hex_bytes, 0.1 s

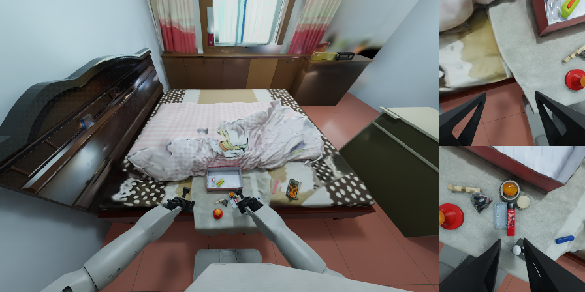R 148 917 258, -16 94 30, 87 0 48, 39. L -228 885 256, 10 93 36, 97 0 -26, 88. Base. Camera 991, -1 75 66, 100 1 0

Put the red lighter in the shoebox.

7CE8268447F37E280B921800800800800800800000800800800
